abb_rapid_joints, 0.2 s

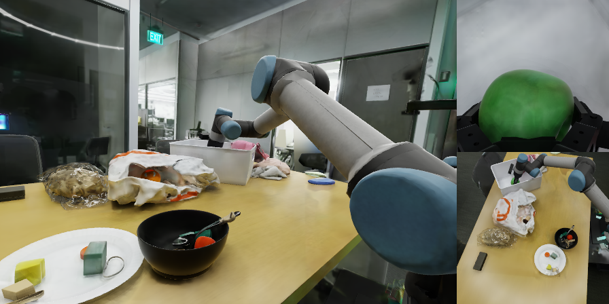R joints -211 -30 50 -127 -82 -24, 859 -315 39, 30 -3 -95, -9 -100 0, 72. Camera 103 481 271, 62 -77 -13, -77 -63 7
MoveAbsJ [-210.7,-29.9,50.5,-126.6,-82.4,-24.4], vmax, fine, tool0;
g_MoveTo 72.4;

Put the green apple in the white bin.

MoveAbsJ [-210.7,-29.8,50.1,-126.4,-82.3,-24.5], vmax, fine, tool0;
g_MoveTo 85.0;
